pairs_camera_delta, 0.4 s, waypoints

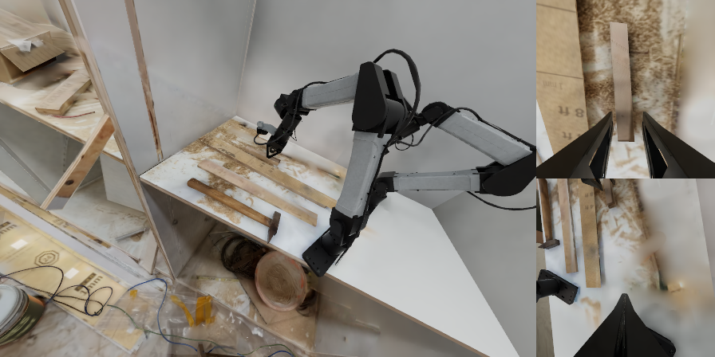R 348 -88 622, -71 50 49, 35 -36 86, 0. L 10 -111 686, -44 58 68, 32 -61 73, 41. Camera 420, 30 -68 -67

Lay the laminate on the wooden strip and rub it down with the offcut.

R: position x=+0 y=+0 z=+0 rotation rx=-0.1 ry=+0.0 rz=+0.0 | L: position x=-3 y=+16 z=+8 rotation rx=-1.8 ry=-0.3 rz=-1.4 grip=-1
